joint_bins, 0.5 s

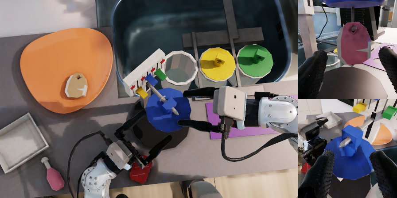R joints -36 -57 -6 -31 60 62 38, 277 -67 206, 40 85 -36, 91 -41 5, 47. L joints -10 18 -14 -1 -25 -8 -48, 278 1 106, 42 -89 17, -90 -43 -2, 68. Camera 163 45 803, 25 -7 -97, -28 -96 0

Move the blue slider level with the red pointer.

160 114 116 121 71 55 163 156 145 145 134 120 126 131 122 228
